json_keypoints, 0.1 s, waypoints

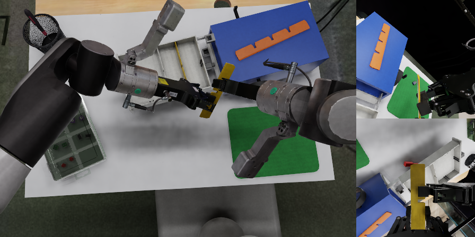R 375 40 195, 40 41 -82, 14 86 50, 25. L 357 69 170, -13 -86 -49, -69 -27 67, 2. Camera 204 146 816, 17 -1 -98, -6 -100 0
{"right": {"points": [327.5, -9.2, 293.7, 372.3, 21.4, 184.3, 378.4, 59.6, 206.6]}, "left": {"points": [373.2, 172.6, 228.9, 349.5, 66.5, 177.0, 364.8, 72.5, 162.4]}}

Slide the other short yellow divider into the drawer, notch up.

{"right": {"points": [327.5, -8.3, 294.1, 370.9, 14.6, 180.5, 379.8, 66.4, 210.4]}, "left": {"points": [373.3, 172.8, 229.6, 350.5, 67.0, 176.8, 364.4, 72.5, 163.6]}}
